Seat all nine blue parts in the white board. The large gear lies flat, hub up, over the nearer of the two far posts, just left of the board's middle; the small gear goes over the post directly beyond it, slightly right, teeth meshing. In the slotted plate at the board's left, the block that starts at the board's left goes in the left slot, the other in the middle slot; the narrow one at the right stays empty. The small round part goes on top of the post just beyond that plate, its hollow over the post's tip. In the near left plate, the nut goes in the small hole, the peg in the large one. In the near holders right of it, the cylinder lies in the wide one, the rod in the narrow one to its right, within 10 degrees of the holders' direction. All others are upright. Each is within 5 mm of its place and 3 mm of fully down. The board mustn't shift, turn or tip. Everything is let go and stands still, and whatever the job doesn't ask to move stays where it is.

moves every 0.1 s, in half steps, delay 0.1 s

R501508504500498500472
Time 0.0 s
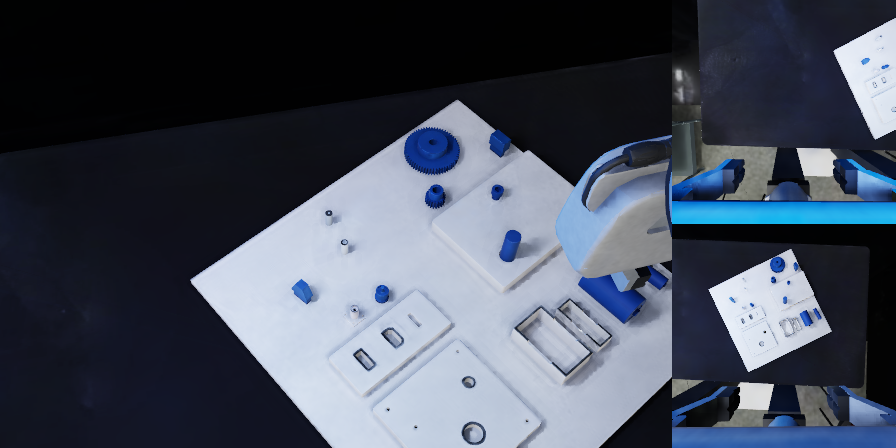C556 R558610314499600501597501525078e586525202 L436613281501600496597500523079e465525172

R504516509500496500472
R509534521500492500488
R513554530500488500509
R521574540498484500500
R526590546497482497500
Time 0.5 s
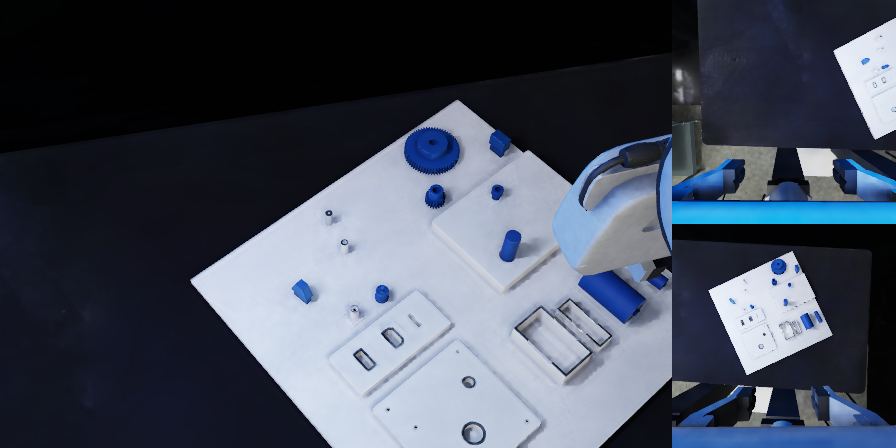C556 R559613317498600502596501528050e586523206 L436613281501600496597500523078e465525172

R523582541497482497500
R522584543497482497500
R523586547499480498500
R526588552499478498500
R521568540499484498500
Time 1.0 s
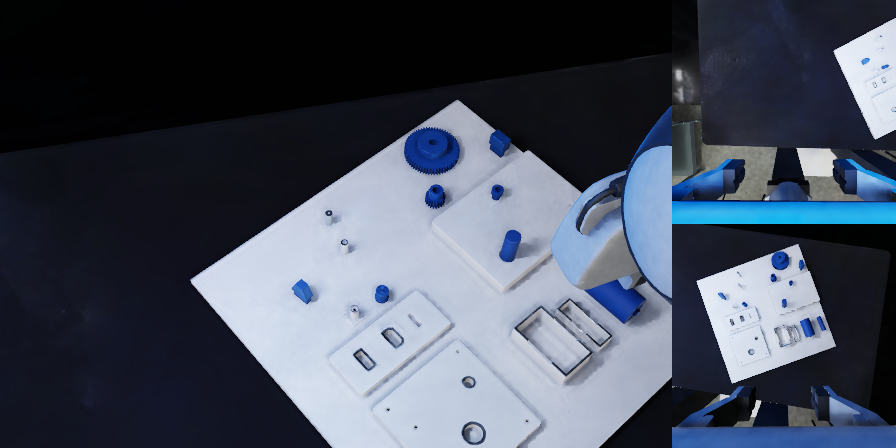C556 R562627324498600502593501537050e583519221 L436613281501600496597500523078e465525172

R520570542497484497500
R521572547499482498500
R524582553499478498500
R518568544499482498500
R517574546497482497500
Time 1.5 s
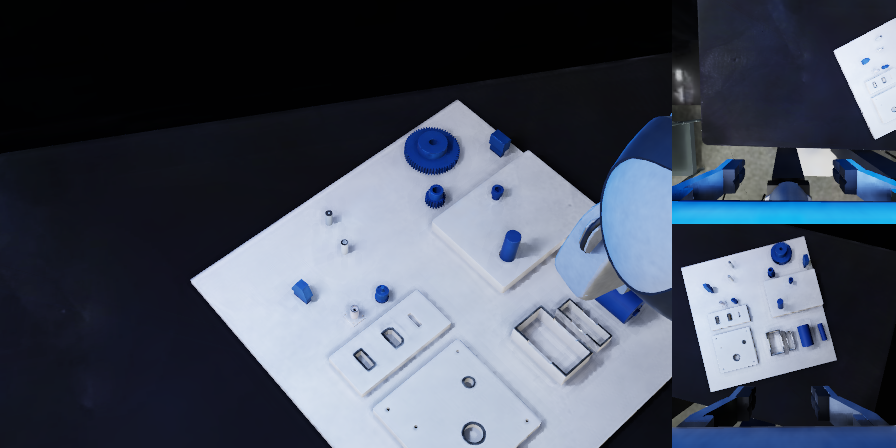C556 R565639331499600501589501545050e580518237 L436613281501600496597500523078e465525172

R517576548499482498500
R517584554498480500500
R514570543498484500500
R513576545498484500500
R515580547498484500500
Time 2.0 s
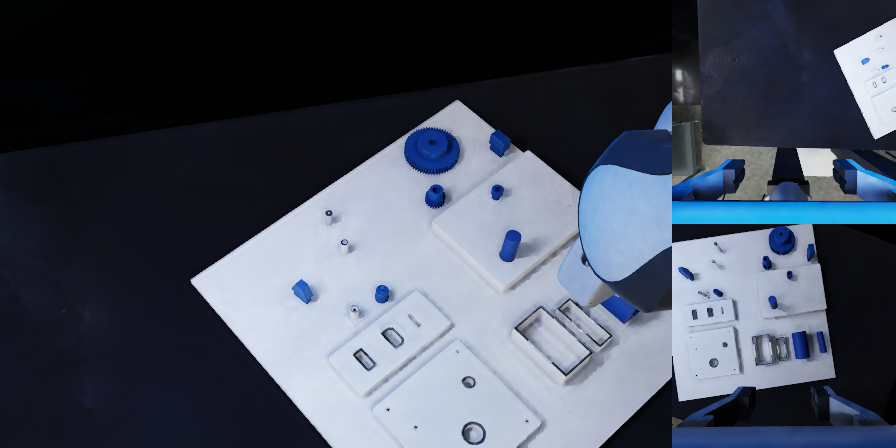C556 R568651338500600501584500554050e577521253 L436613281501600496597500523078e465525172

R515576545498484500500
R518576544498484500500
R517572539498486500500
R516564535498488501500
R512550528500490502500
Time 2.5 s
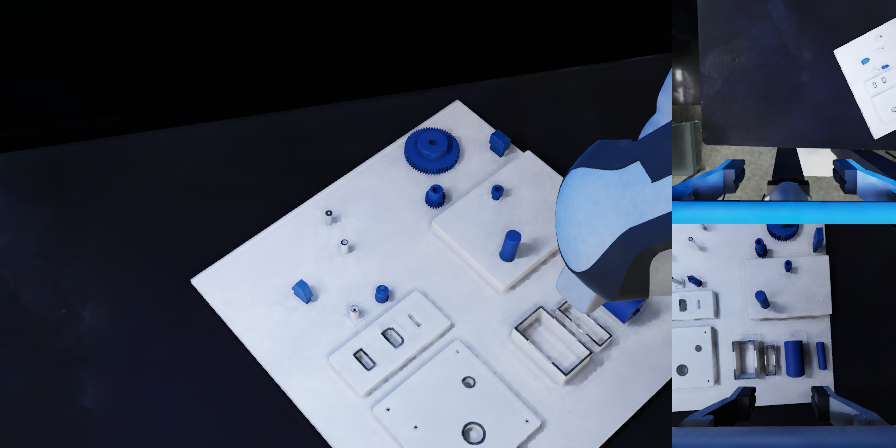C556 R570662344501600501580499560050e574525267 L436613281501600496597500523078e465525172

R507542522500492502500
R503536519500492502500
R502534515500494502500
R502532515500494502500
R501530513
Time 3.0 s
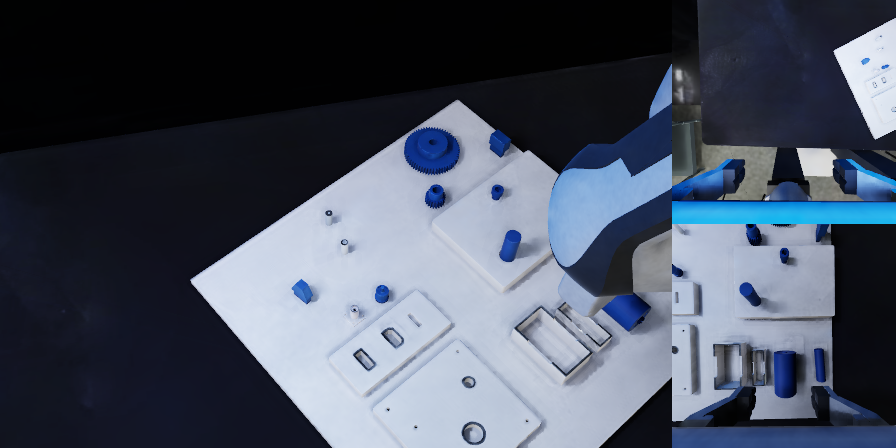C556 R572669348501600500577499564050e572530275 L436613281501600496597500523078e465525172

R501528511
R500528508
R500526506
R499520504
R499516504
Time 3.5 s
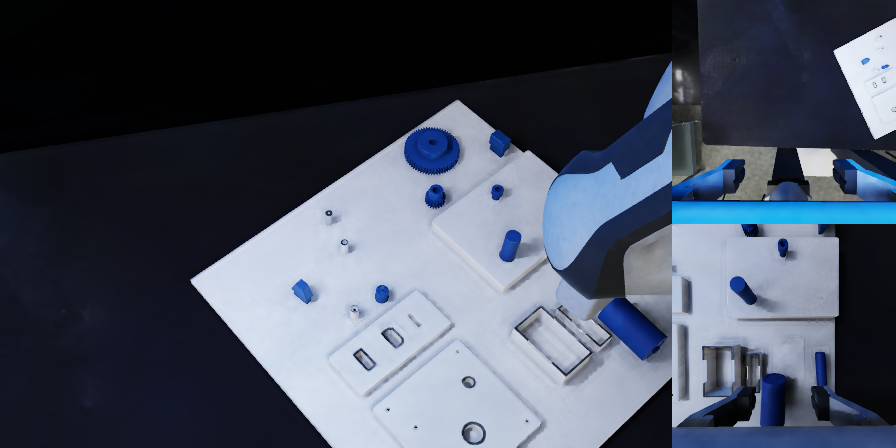C556 R572672349501600500576499565050e572532278 L436613281501600496597500523078e465525172

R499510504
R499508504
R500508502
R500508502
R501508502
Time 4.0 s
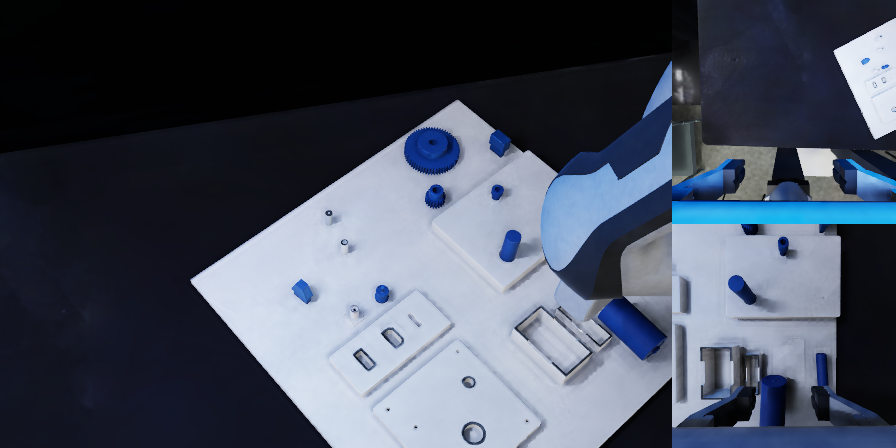C556 R572673349501600500576499565050e572532278 L436613281501600496597500523078e465525172

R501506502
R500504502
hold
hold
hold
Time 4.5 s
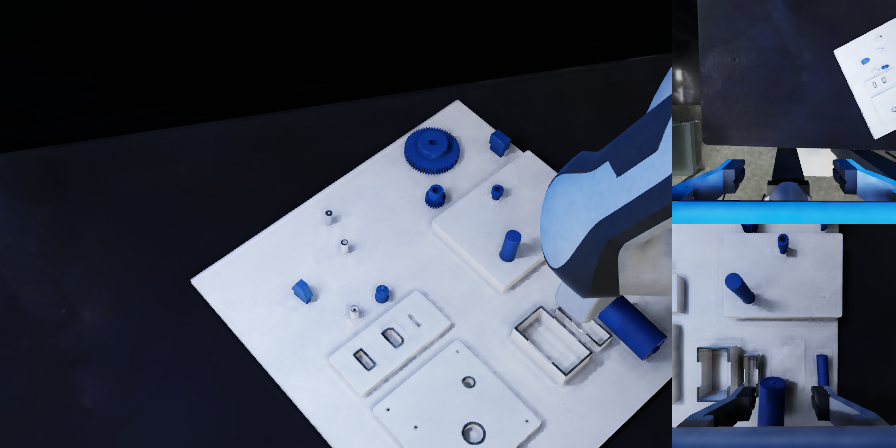C556 R572674349500600500576500565050e572533279 L436613281501600496597500523078e465525172

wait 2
R504494493500500500495
R505488487500502500495
R510488469500506500500
R515486456500508500500
R517486449502508500500
R517488451502508500500
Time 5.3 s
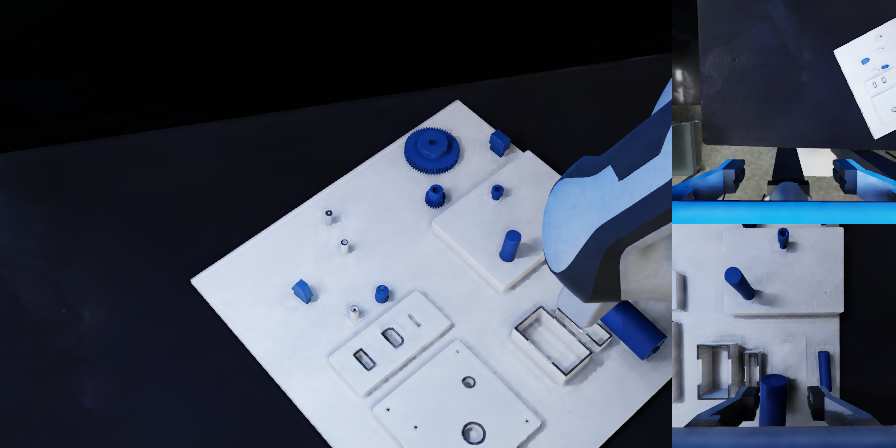C556 R573674347500600500577500564043e573533279 L436613281501600496597500523078e465525172

R513490456502508500500
R510492461502508500500
R507492465502506500500
R505492470
R504494476
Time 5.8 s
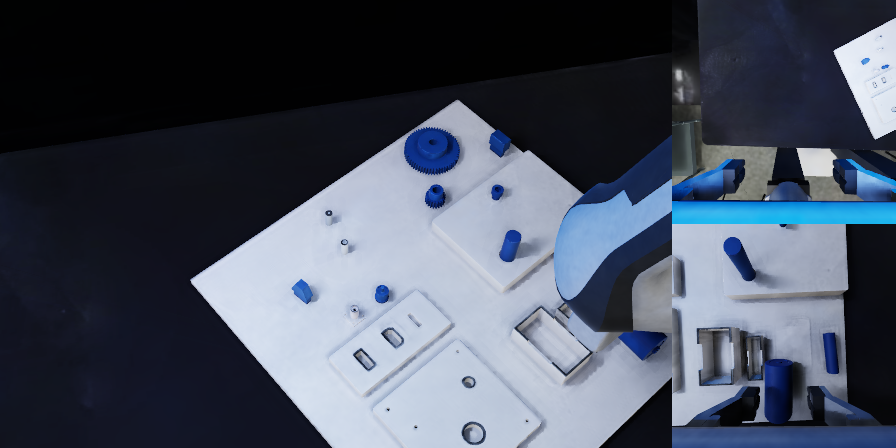C556 R575676342500600500579500562043e573532278 L436613281501600496597500523078e465525172

R501498482
R500498484
R500498485
R499498487
R501496488
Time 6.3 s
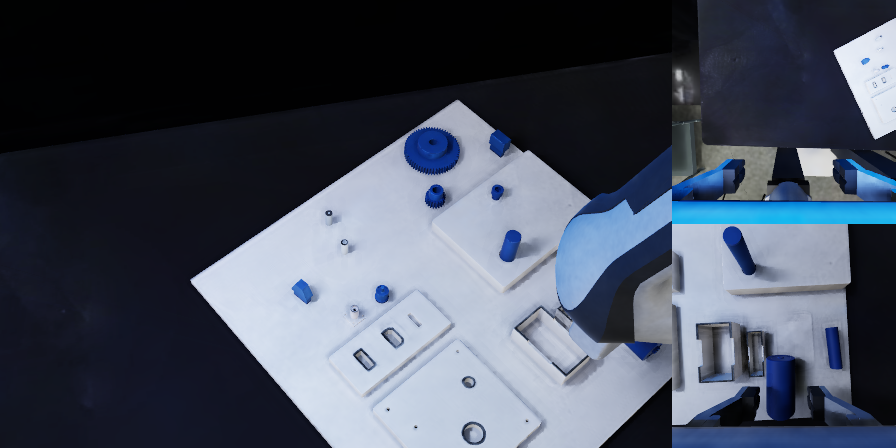C556 R575676341500600501579500561043e573532278 L436613281501600496597500523078e465525172

R501496490
R501496490
R501496490
R501496490
R500496492
R499494496
R499492498
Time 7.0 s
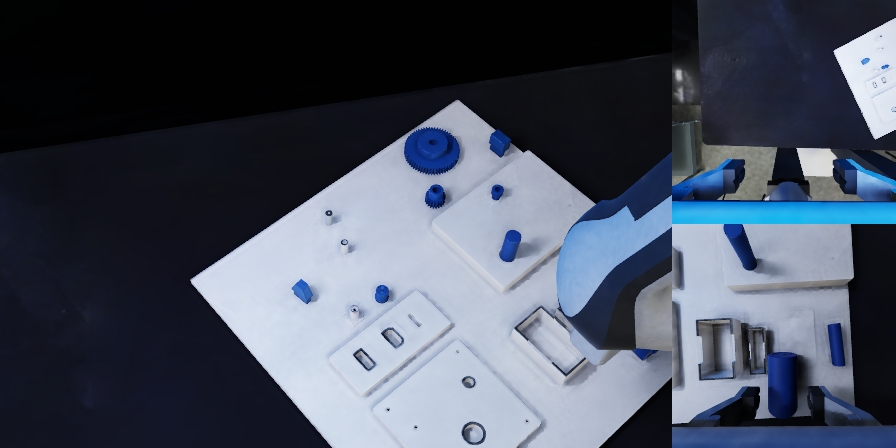C556 R575677340500600500579500561043e574532278 L436613281501600496597500523078e465525172

R498492500
R498494500
hold
hold
hold
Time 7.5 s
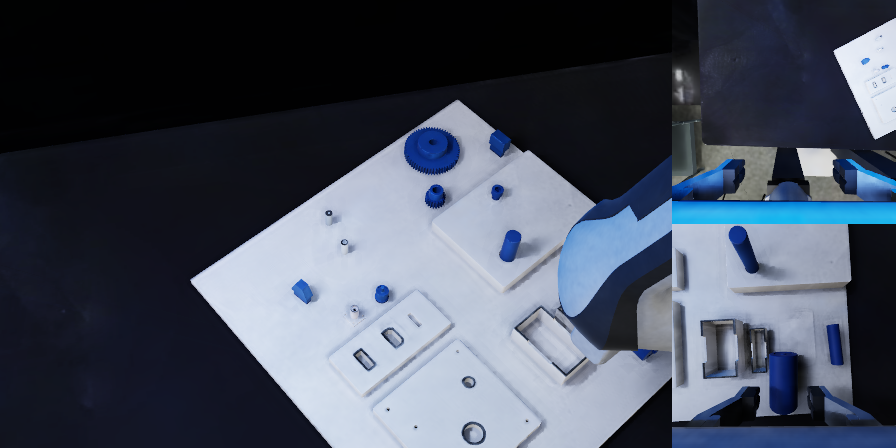C556 R575676340500600501579500561043e574531277 L436613281501600496597500523078e465525172

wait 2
R500506500
R500512500498498500500
R500518500
R502522500
R501526502
R503530503
R503532505
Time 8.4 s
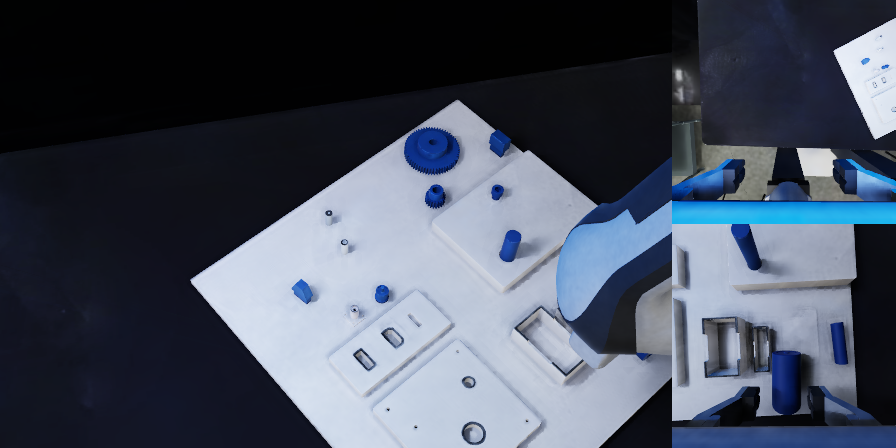C556 R575676339499600500579500561043e574531277 L436613281501600496597500523078e465525172

R504532509
R503530511
R503530511
R503528513
R502526515
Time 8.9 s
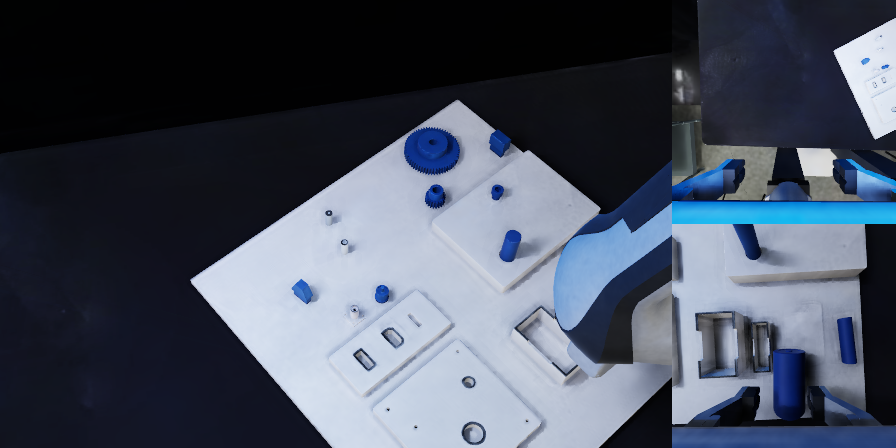C556 R575679338500600500579501561043e574532279 L436613281501600496597500523078e465525172

R502524515
R502524515
R504522516
R504520516
R504518516
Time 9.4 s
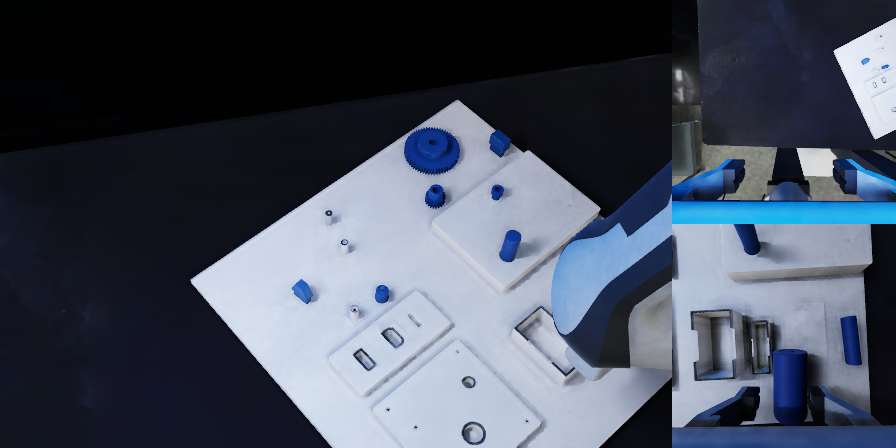C556 R575680337500600500579501561043e574533281 L436613281501600496597500523078e465525172

R502518515
R502518515
R503516513
R502514509
R500508506
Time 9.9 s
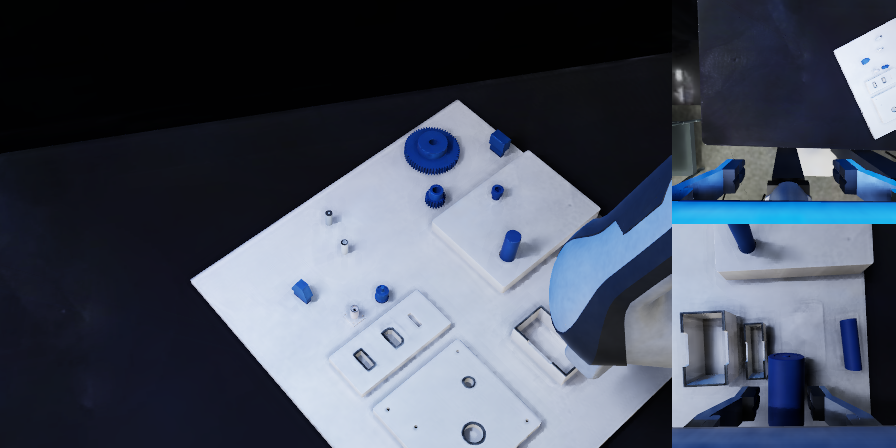C556 R575681339500600500579500561043e574534282 L436613281501600496597500523078e465525172

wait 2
R500494498
R500494498
R500494498
R500494498
R500494498
R500494498
R500494498
R500494498
R500494498
R499494498
R499496498
R499496498
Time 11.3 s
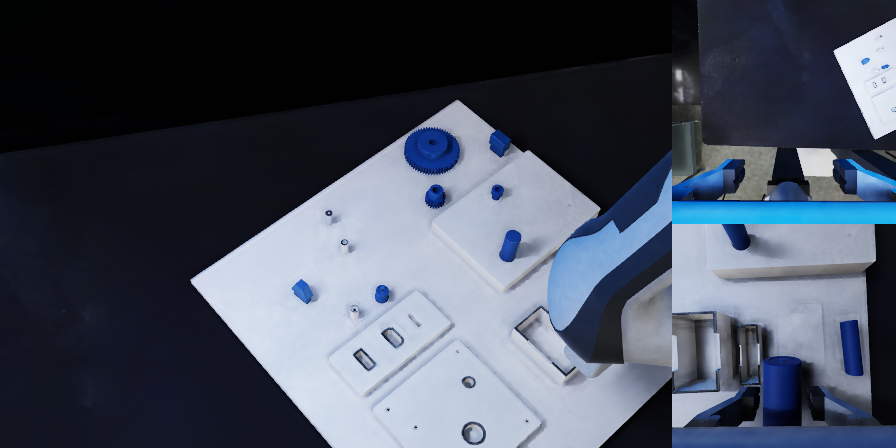C556 R576683340500600500579500561043e574536284 L436613281501600496597500523078e465525172

R499498498
R499500496
R500502494
R500504494
R499504496
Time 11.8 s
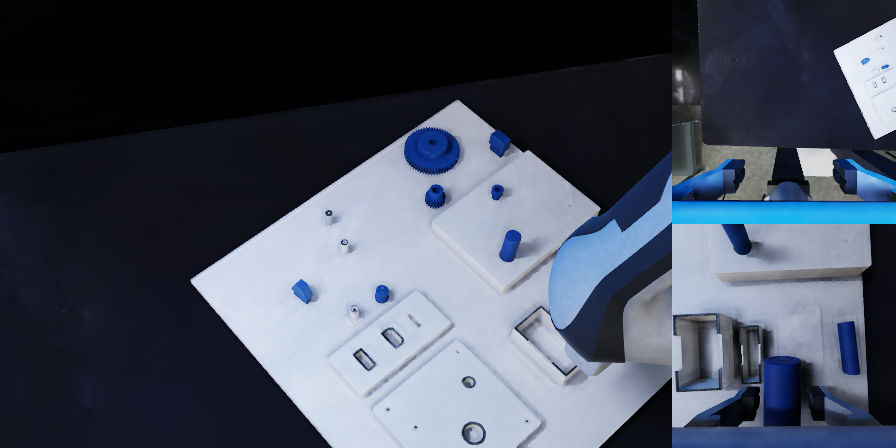C556 R575682340500600501579500561043e574535283 L436613281501600496597500523078e465525172

hold
hold
hold
hold
R500500502500500500460
R500500502500500500460
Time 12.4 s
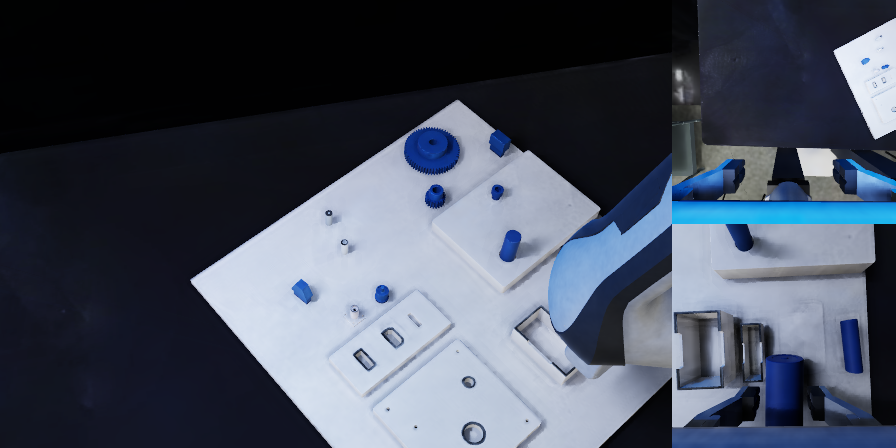C556 R575682339500600500579500561037e574535283 L436613281501600496597500523078e465525172

R500500502500500500468
R500500502500500500468
R500500502500500500468
R500492502
R500484502
R496466501
R494450499498498500490
R475434492
R460426486499496498490
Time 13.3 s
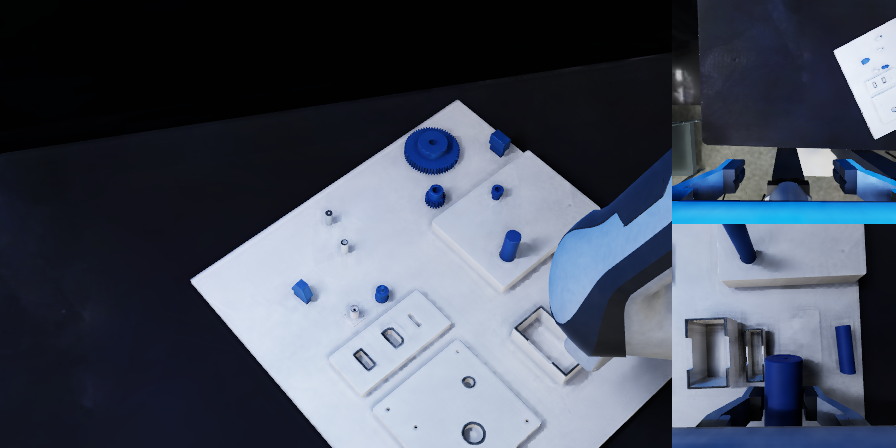C556 R575680340499600501579500562032e574534281 L436613281501600496597500523078e465525172

R437438478
R429456472
R441474471499500498490
R451490473
R464498479497500497490
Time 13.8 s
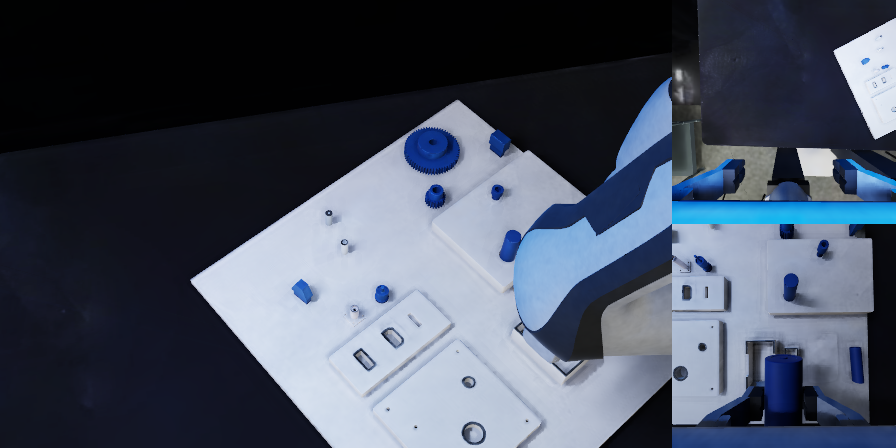C556 R562671338499600501576500564032e570528272 L436613281501600496597500523078e465525172

R467502483
R474500487
R480506491
R487512493
R491518494
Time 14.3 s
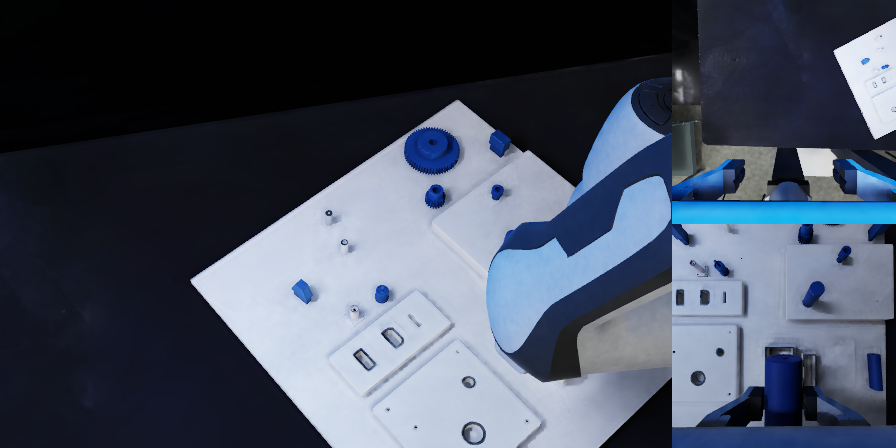C556 R557671336499600501576501565032e568528271 L436613281501600496597500523078e465525172

R493522494
R495526497
R496530499
R495526503
R497522505
